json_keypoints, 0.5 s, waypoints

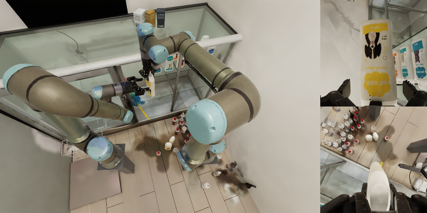R 419 31 976, -1 0 -100, -64 77 0, 38. L 399 62 938, 45 -84 -30, 89 46 2, 88. Camera -197 1 1631, 52 -3 -86, -5 -100 1
{"right": {"points": [420.0, 31.4, 1095.9, 437.9, 8.8, 975.9, 400.6, 53.1, 976.0]}, "left": {"points": [345.9, 163.3, 974.0, 447.2, 86.9, 939.1, 351.7, 37.3, 936.8]}}

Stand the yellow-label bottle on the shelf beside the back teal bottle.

{"right": {"points": [420.0, 31.3, 1095.8, 425.7, 23.3, 975.8, 412.8, 38.6, 975.8]}, "left": {"points": [366.3, 122.7, 912.7, 471.5, 47.3, 889.5, 378.1, -6.1, 889.3]}}
